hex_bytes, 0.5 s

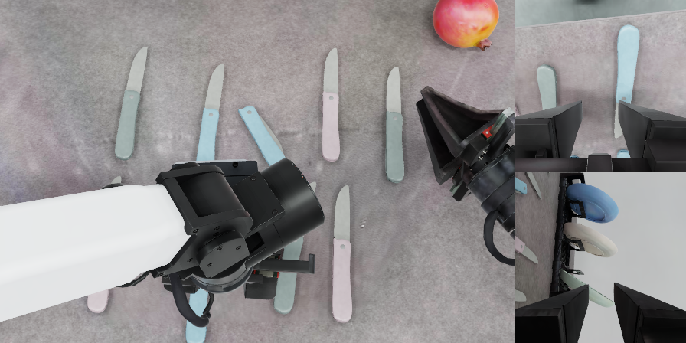R 179 584 337, -58 1 82, -1 -100 1, 24. L -20 679 192, 3 99 16, -100 1 7, 35. Camera 723, 2 91 41, 100 -2 0

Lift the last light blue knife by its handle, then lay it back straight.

800800800800800800B854DA6C38A17AD8176569F9
